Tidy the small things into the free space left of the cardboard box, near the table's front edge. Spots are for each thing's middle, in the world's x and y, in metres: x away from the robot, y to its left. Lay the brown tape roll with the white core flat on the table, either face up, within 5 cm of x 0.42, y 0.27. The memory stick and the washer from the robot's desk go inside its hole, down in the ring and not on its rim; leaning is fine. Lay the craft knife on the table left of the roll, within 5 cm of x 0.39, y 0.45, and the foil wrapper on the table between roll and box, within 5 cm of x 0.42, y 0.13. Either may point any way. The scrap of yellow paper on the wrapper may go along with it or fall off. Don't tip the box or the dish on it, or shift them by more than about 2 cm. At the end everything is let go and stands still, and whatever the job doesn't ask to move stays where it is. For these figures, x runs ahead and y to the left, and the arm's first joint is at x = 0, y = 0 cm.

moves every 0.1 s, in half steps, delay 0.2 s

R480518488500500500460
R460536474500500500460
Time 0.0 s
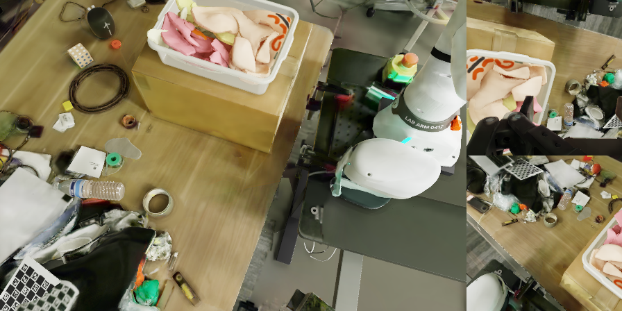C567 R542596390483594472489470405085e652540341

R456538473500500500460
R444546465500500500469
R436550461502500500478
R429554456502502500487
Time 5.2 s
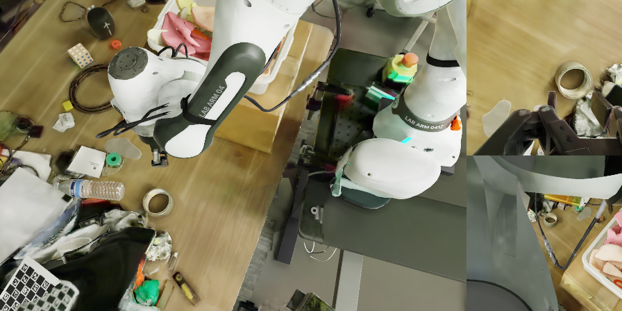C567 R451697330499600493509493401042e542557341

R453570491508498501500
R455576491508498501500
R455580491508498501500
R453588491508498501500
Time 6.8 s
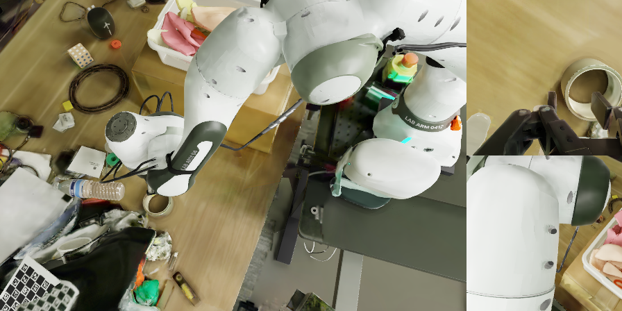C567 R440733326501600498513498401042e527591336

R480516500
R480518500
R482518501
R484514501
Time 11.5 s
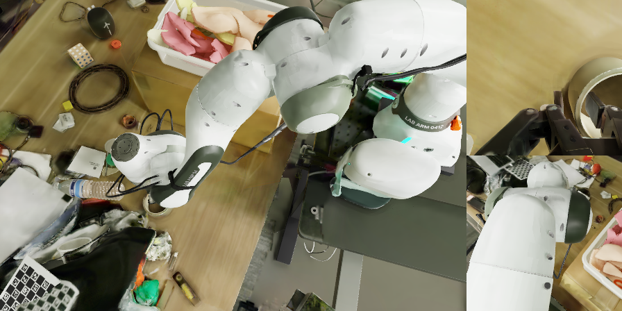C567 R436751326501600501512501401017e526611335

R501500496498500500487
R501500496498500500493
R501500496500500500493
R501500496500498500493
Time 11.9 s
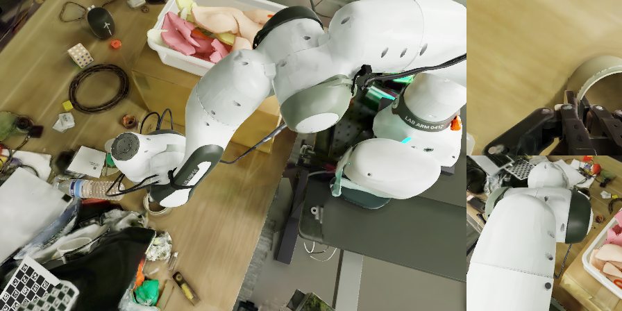C567 R436751326501600500512500401007e526611335

hold
hold
hold
hold
hold
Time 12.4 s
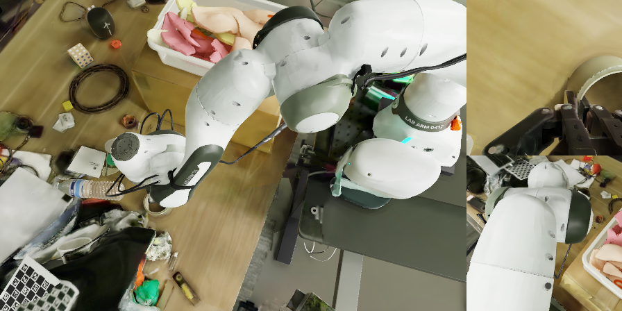C567 R436751325501600500512500401007e526610335

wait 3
R506476499
R510454500
R538442495500490500493
R565434490500482498493
R581436489500478500493
R600448488500472500493
R612458489500468500493
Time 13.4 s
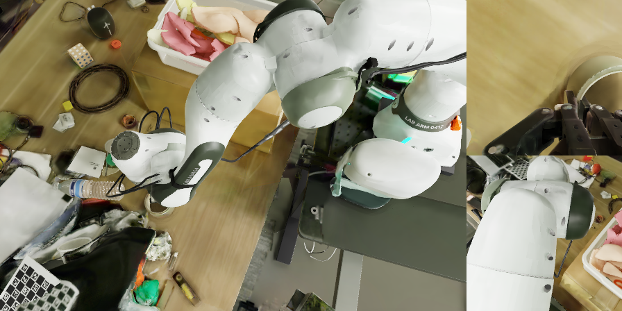C567 R439747324501600500519500402007e526604335

R614466491500466500493
R616470491502464502493
R618470492502464502493
R611470493500466502493
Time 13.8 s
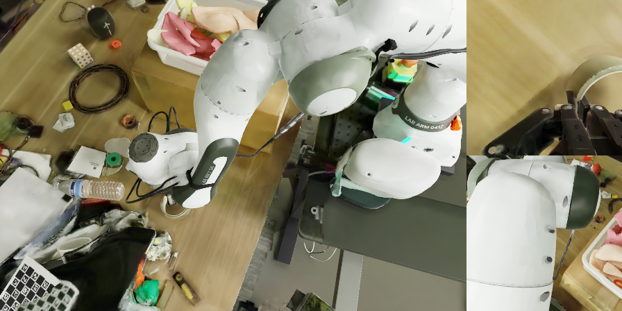C567 R452745321502600500536499407007e527594334

R611474493500466502493
R603476493500468502493
R594480495500470502493
R571478499500480502493
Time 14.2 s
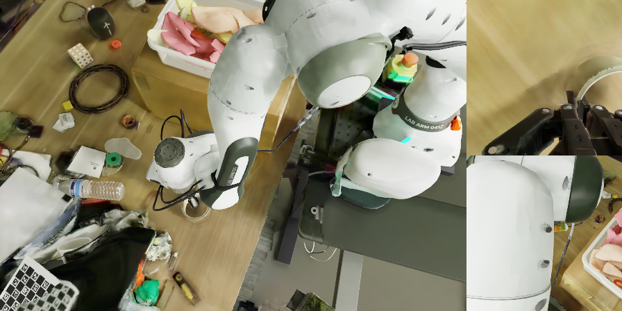C567 R466746318502600500552499415007e529588333

R555486500499488504493
R540494503499494504493
R532500502
R528502503
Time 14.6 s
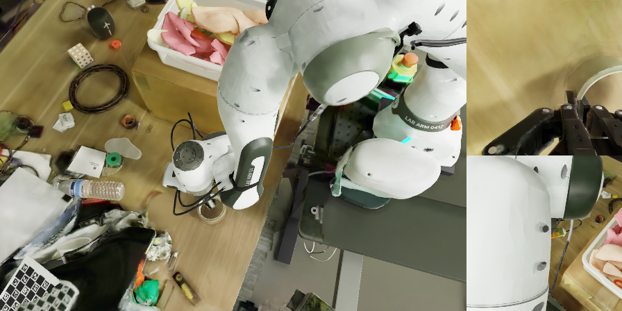C567 R475747317503600500559499420007e529585332

R522504504
R515508505
R511510506
R507512505
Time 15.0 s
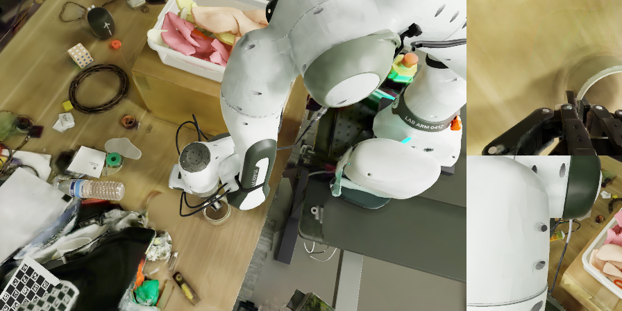C567 R478749317503600500560498420007e529586332

R503512507
R499508506501500506493
R497502506501500506493
R495498505501500506493
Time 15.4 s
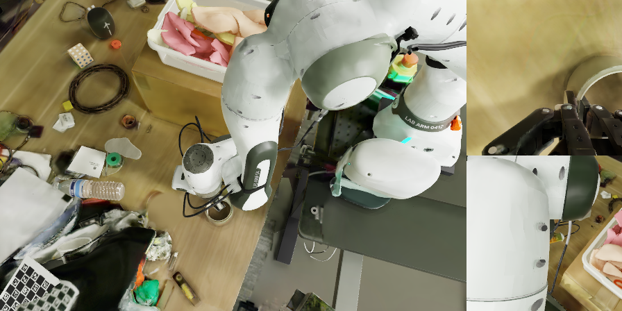C567 R479751317503600500560498420007e529587332

R493496505501500506493
R493496507501500506493
R495496507501500506493
R497498506
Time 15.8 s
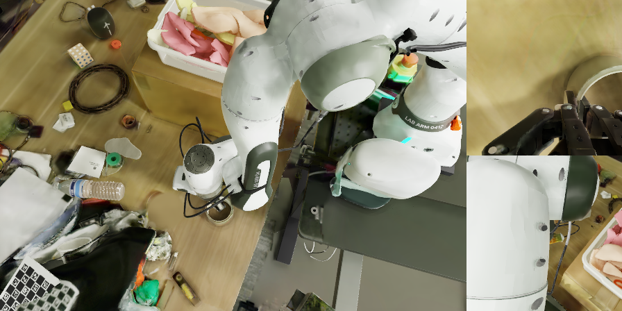C567 R479751317503600500560498420007e529588331

R501498504
R506498503
R506496501
R506496501
